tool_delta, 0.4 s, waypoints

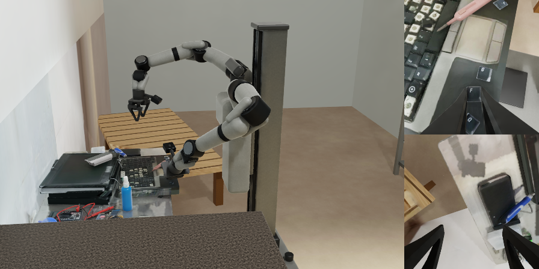R -293 678 2099, 0 100 0, -27 0 -96, 67. L -130 807 1715, -30 72 63, 90 0 43, 16. Base. Camera 855, 0 34 94, 100 0 0

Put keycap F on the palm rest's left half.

R500500500500500500501 L499499500500500500515 B500500500
